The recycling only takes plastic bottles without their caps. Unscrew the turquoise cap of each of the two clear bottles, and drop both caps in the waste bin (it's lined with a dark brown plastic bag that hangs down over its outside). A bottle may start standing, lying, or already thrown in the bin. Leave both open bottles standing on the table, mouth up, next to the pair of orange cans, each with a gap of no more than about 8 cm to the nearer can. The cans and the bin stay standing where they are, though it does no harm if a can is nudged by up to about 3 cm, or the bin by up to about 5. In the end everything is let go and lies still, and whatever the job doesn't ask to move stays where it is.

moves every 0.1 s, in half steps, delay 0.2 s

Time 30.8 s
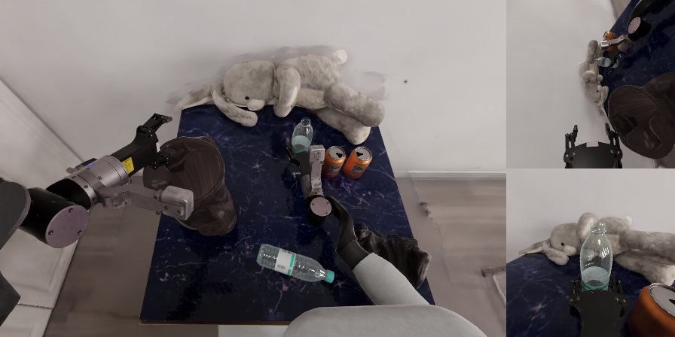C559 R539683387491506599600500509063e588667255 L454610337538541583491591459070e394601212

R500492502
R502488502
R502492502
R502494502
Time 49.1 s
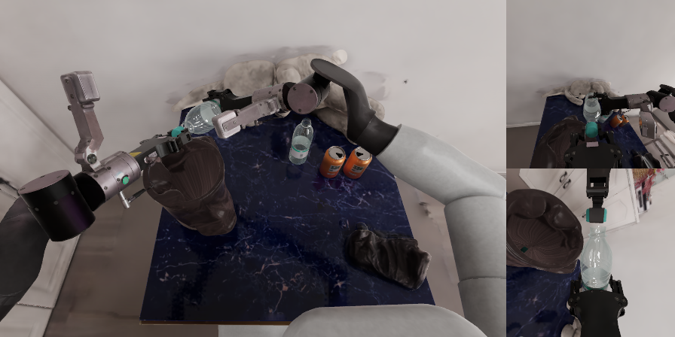C559 R472623365419551529470421553062e589601298 L459611338539541582589461477030e394600217

L502494496
L504494498
L504494498
L504494498
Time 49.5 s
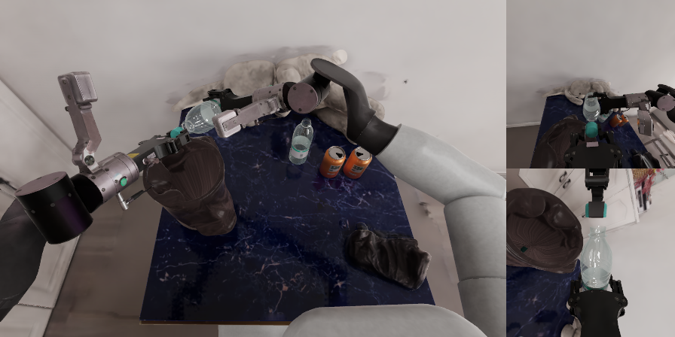C559 R472623365419551529470421553062e589601298 L459610338539541582589461477030e394600216

L502496498
L502498500
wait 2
R510514499496500502490e508510499
R535546495479500508490e527532495
R569584491458502518490e552562487
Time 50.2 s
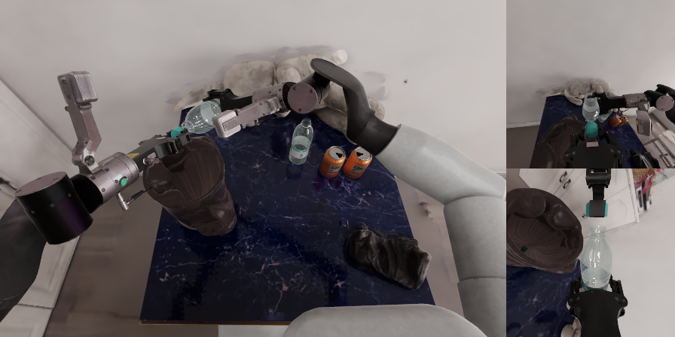C559 R472624365419551528470421554062e590602298 L459610337539541582589461477030e394600216

R604618488443508525490e575586473
R635640479435512532490e593600453
R656646467430514537490e603602432
R677642459432520538490e607594414
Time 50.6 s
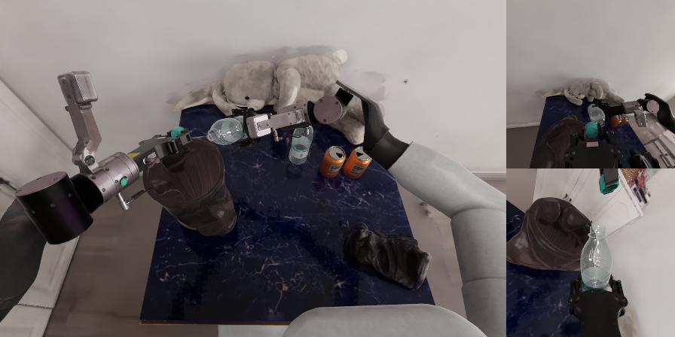C559 R487641362412544514481438576062e600614293 L460610337539541582589461477030e394600216

R687630456440526536490e606578398
R688612450449530533490e599554393
R678592449457530528490e585532396
R657570453468526521490e567514410
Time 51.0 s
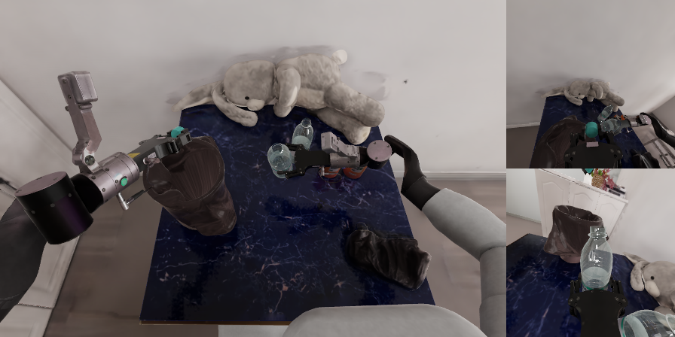C559 R522665353403523512506477597063e620631277 L460610337539541582589461476030e394600216

R620550464479520514490e549502432
R573530477489512507490e528496459
R531512491496506502490e512498483
R508500499
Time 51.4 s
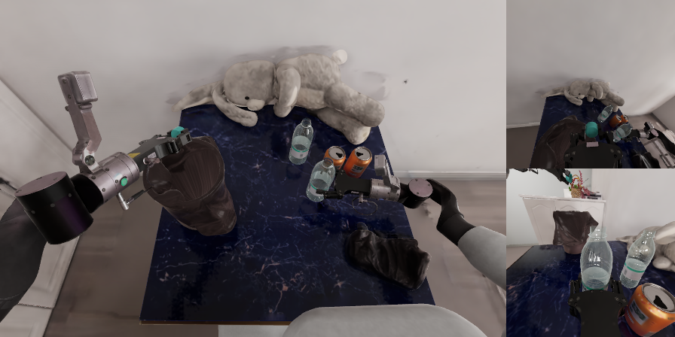C559 R550678345404513524524499597063e633634261 L460610337539541582589461476030e394600216

R500496500
hold
hold
hold
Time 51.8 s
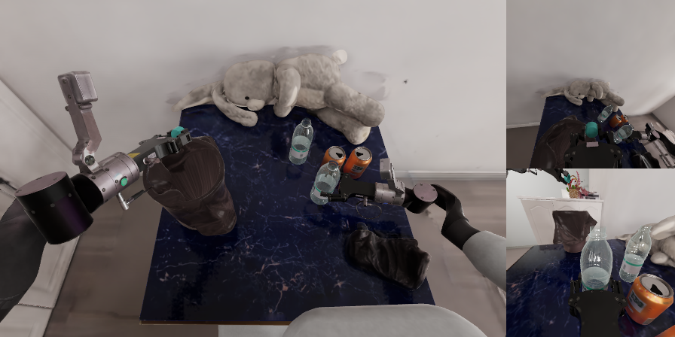C559 R552679344404512525525500597063e634634260 L460610337539541582589461476030e394600216

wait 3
R500502502 L498512496496500502490
R500504500 L497524492491500505490
R500506500 L497530492487498505490
R500506500 L499532492487500505490
R500506500 L499532492489500505490
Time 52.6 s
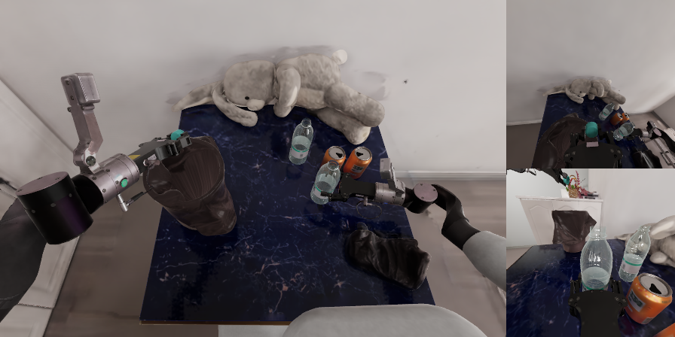C559 R552679344404513526526500597063e634634259 L459612337538544581590462478030e394600216

R498506498 L495530493489500505490
R498506498 L497530492489500505490
R498506498 L496520496492500503490
R500506500 L498520496492500501490
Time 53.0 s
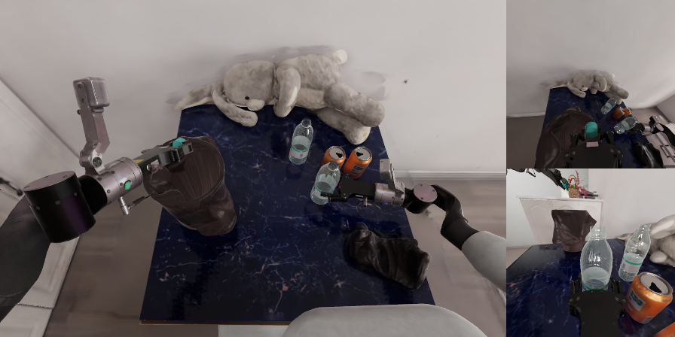C559 R552680344404512526526500597063e634635260 L459617335537551578591464481030e394600217

R500506500 L496520496494500503490
R498504498 L497522494494500503490
R498504498 L497522494492500503490
R498504498 L499522494492500503490
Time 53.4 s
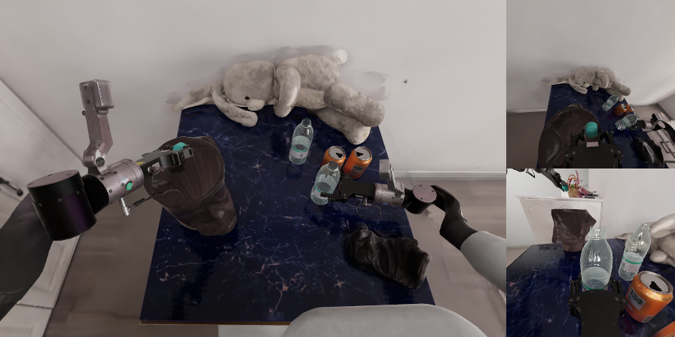C559 R552680345404512526526500597063e634635260 L458620334536555576592465482030e394600218

R498506498 L498518496494498501490
R498504498 L498518496494500501490e500490500
R500504498 L498518496e500488500
L498508498498500502490
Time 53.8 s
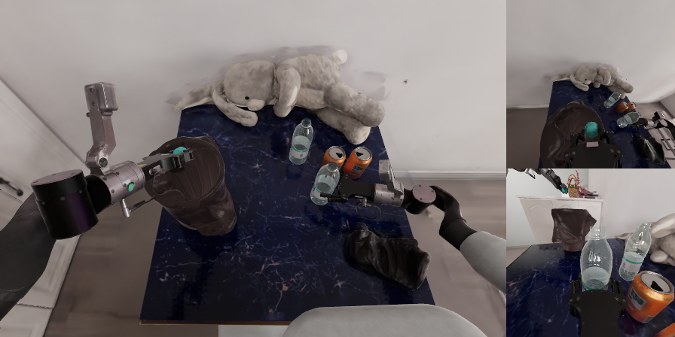C559 R552681344404512526526500597063e633635260 L458623333535559573593466484030e394600219

R500504500 L496506498496498502490
L498508498
L498510498
R498502498 L498512498496500502490
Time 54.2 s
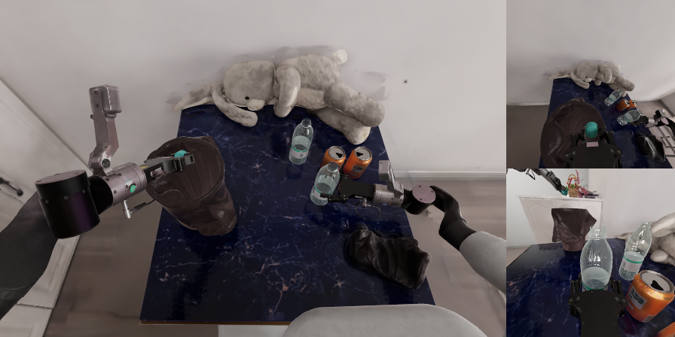C559 R552681344404512526526500597063e633635260 L458625333534561572593466484030e394598219

L498512496
R500502500 L498512498
R500502500 L496512498496500502490
L498512496
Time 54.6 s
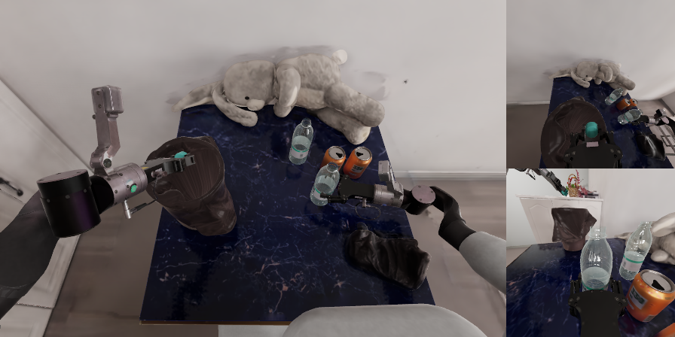C559 R552682344404512526526500597063e633635260 L458626333534562571593467485030e394598219

L498512498496500502490
R500502500 L498512496
L498514496496500502490
L496514496
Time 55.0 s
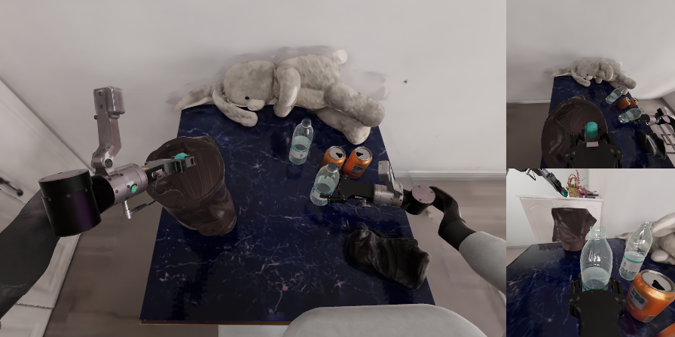C559 R552682344404512526526500597063e633636260 L458627332533563570593467485030e394598220

L498510498
L498508498
L498508498
L498506498
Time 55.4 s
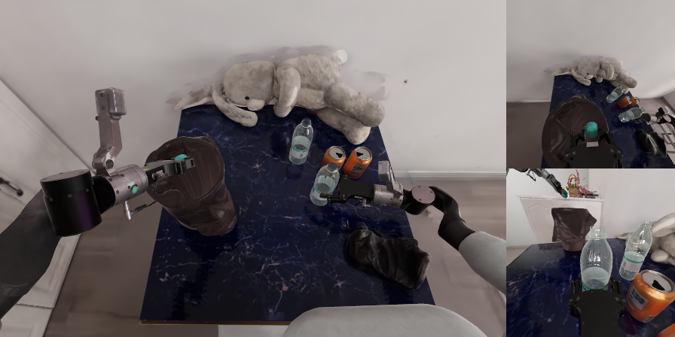C559 R552682344404512526526500597063e633636260 L458628332533564569593468485030e394598220

L498506498
L498504498
hold
hold
hold
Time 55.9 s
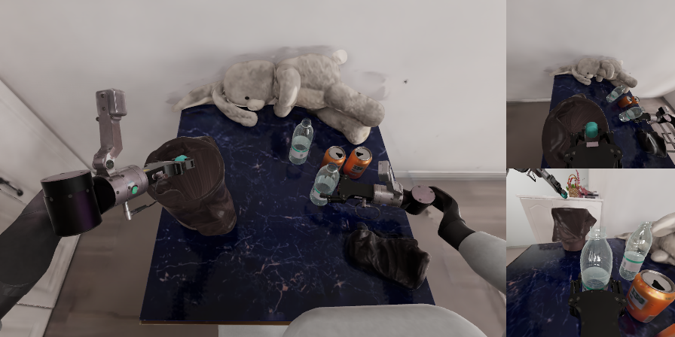C559 R552682344404512526526500597063e633636260 L457629332533564569593468485030e394598220

hold
R500502500500500500514 L500500500498500500540
R500502500500500500509 L500500500498500500540
R500502500500500500507 L500498502500500502536
R498496502 L502498502500500502517
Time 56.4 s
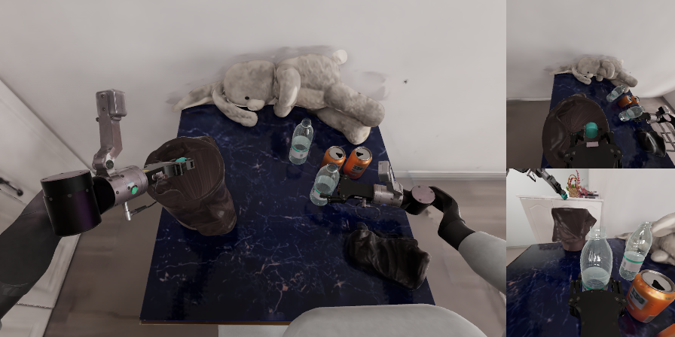C559 R552682344404512526526500597066e633636260 L457629332533565568593467486044e394598220

R500496502
R500496502
R500496502
R500496502
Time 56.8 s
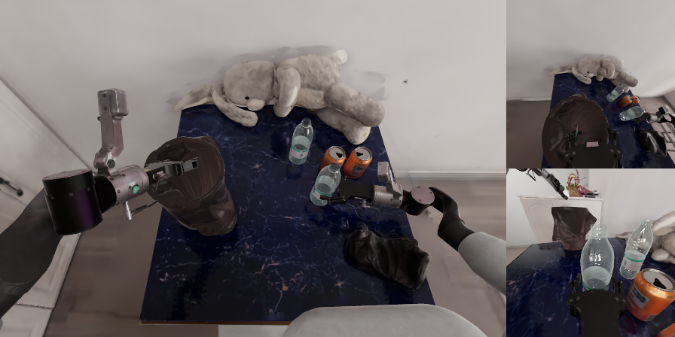C559 R552683344404513525526500597070e633636260 L457629332533565568594468486070e394598220

R510496499
R523496494
R533500493
R529504493
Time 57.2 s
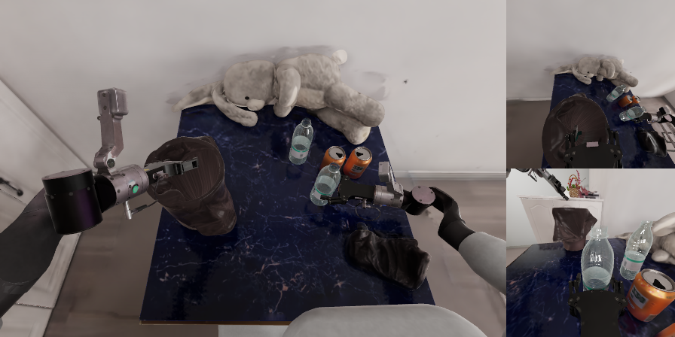C559 R553682344404512525525500597070e633636260 L457629332533565568594468486070e394598220

R527500495
R529498493
R533496493
R525498494
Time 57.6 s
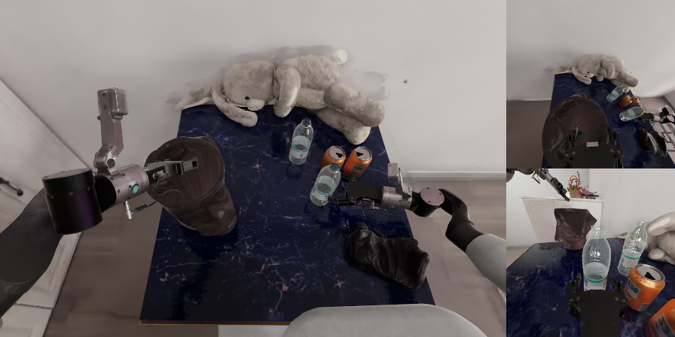C559 R558681342404512525525499597070e635634258 L457629332533565568594468486070e394598220

R522494496
R523490494
R527486493
R525486492
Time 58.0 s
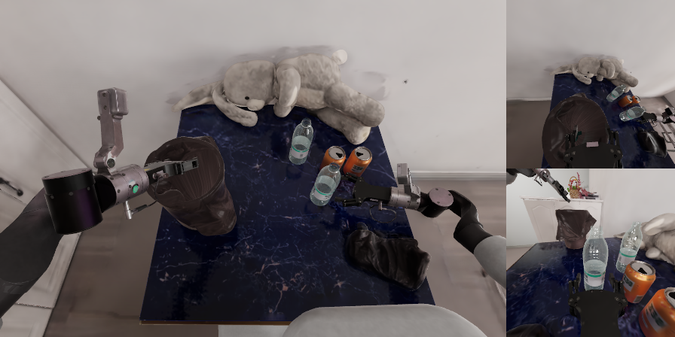C559 R563680341404512525526499597070e637633257 L457629332533565568594468486070e394598220

R521488494
R519484494
R519480494
R517478496
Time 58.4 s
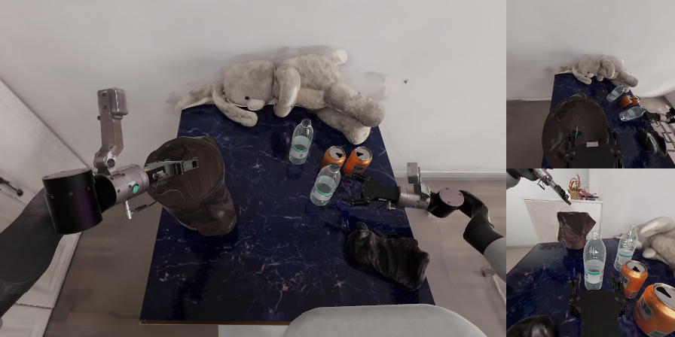C559 R568677340404512525526499597070e639630255 L457629332533565568594468486070e394598220

R515480495
R515482495
R512482497
R508482499
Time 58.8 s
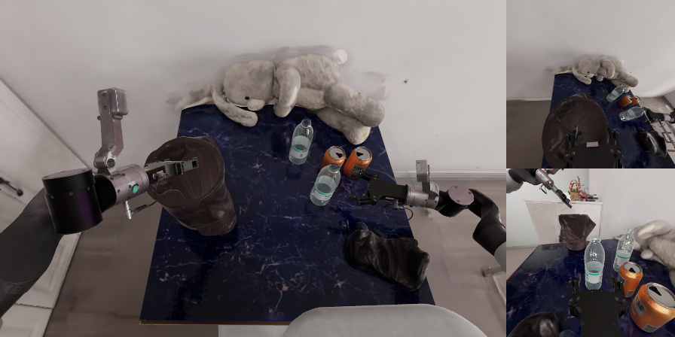C559 R571673339404512525526500597070e641627253 L457629332533565568594468486070e394598220

R504482498
R502482500
R502484500
R504486502
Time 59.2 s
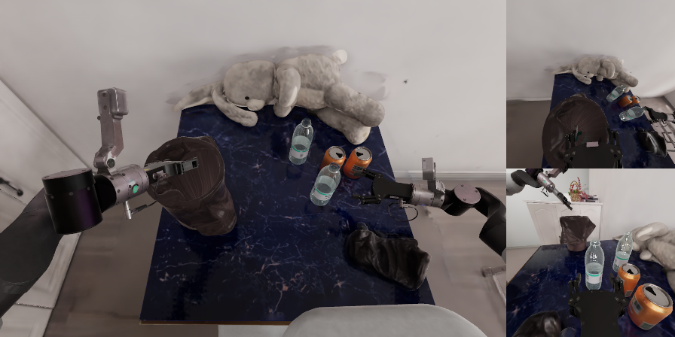C559 R572670339404512525525500597070e642625252 L457629332533565568594468486070e394598220

R504486502
R502486502
R502488500
R502490500e504486502
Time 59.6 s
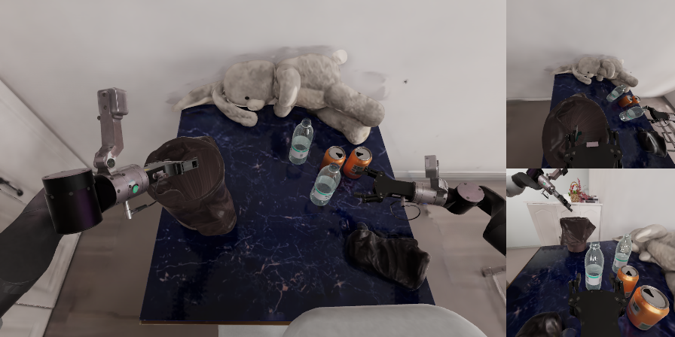C559 R572667339404512525526500597070e643624251 L457629332533565568594468486070e394598220

R502490502e504486502
R502492500
R502494500
R502494500
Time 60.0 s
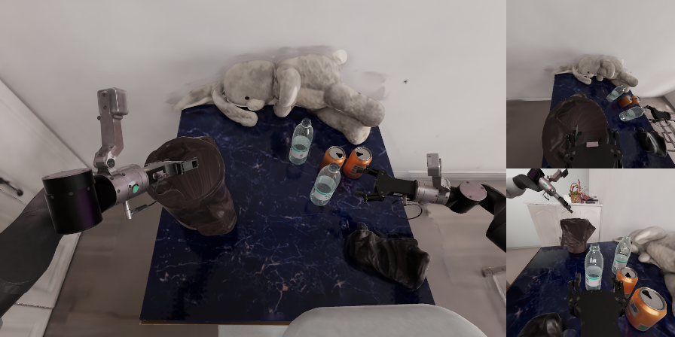C559 R572665339404512525525499597070e644622251 L457629332533565568594468486070e394598220

R500494500
R502492500
R502492500
R502492502
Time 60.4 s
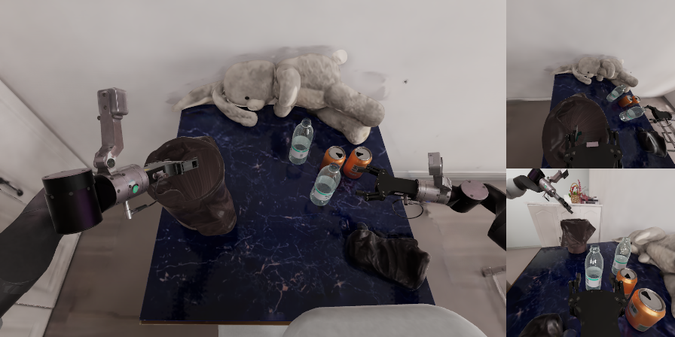C559 R573664339404512525525500597070e644621251 L457629332533565568594468486070e394598220

R502492502
R502492502
R502492500
R502494500
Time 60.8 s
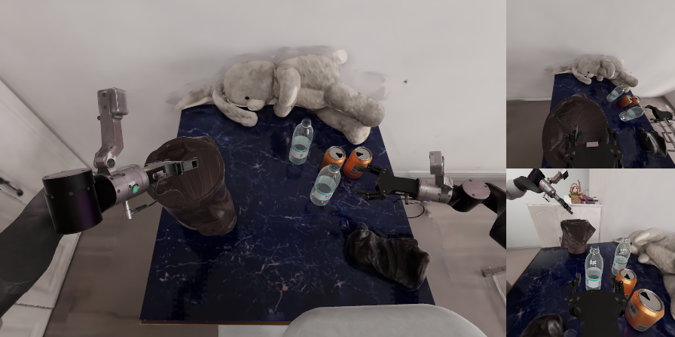C559 R573663339404512525526500597070e644621251 L457629332533565568594468486070e394598220

hold
hold
hold
hold
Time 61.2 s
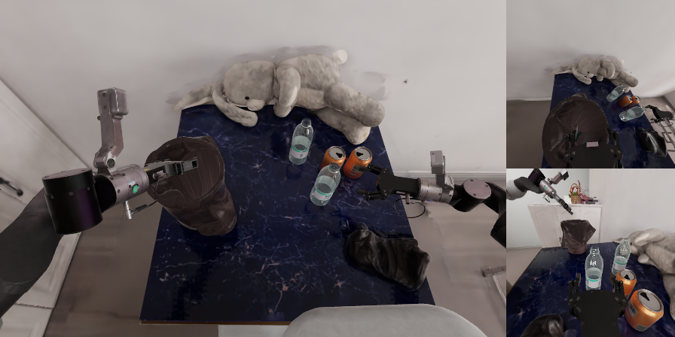C559 R573663339404512525525500597070e644620251 L457629332533565568594468486070e394598220

hold
hold
hold
hold
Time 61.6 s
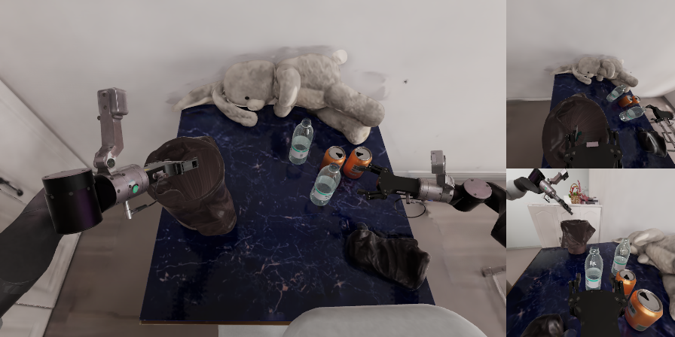C559 R573662339404512525526500597070e644620251 L457629332533565568594468486070e394598220

hold
hold
hold
hold
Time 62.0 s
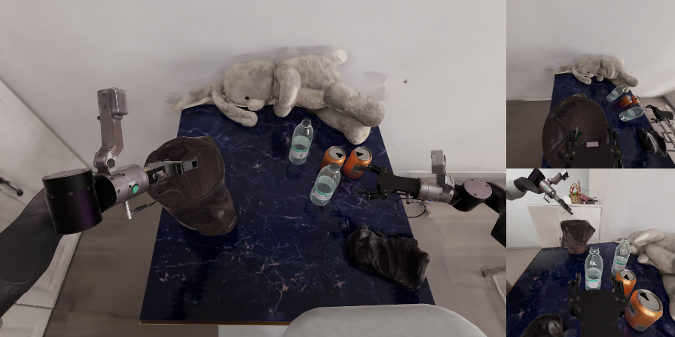C559 R573662339404512525526500597070e645620251 L457629332533565568594468486070e394598220

hold
